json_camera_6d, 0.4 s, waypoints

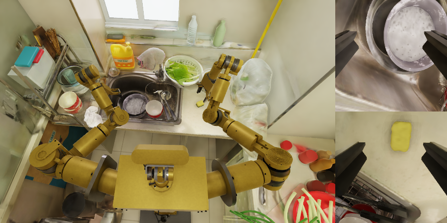R 222 -96 1252, -9 39 92, 48 82 -30, 64. L -359 -85 1337, 23 23 95, 87 -49 -9, 74. Camera 1359, -1 -47 -88
{"right": {"position": [0.222, -0.096, 1.252], "rotation": [0.871, -0.417, 0.261, 0.484, 0.821, -0.304], "gripper": 0.064}, "left": {"position": [-0.359, -0.085, 1.337], "rotation": [-0.446, -0.840, 0.308, 0.865, -0.493, -0.093], "gripper": 0.074}}

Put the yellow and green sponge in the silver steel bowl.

{"right": {"position": [0.225, -0.066, 1.304], "rotation": [0.886, -0.388, 0.253, 0.455, 0.832, -0.319], "gripper": 0.063}, "left": {"position": [-0.334, -0.035, 1.399], "rotation": [-0.481, -0.774, 0.412, 0.836, -0.547, -0.052], "gripper": 0.027}}
